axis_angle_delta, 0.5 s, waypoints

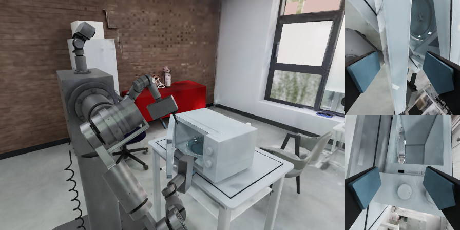R 438 -212 114, 84 51 -19, 16 11 98, 66. L 437 6 267, 35 -23 -91, 75 -52 42, 67. Base. Camera -109 -891 705, 50 80 -34, 85 -53 0

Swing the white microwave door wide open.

right position: 0.5 0.2 -0.2; gripper: 6.3
left position: 0.0 0.2 -2.7; rotation: 0.22 0.31 -0.92 1.6; gripper: 6.0
base: 0.0 0.0 0.0
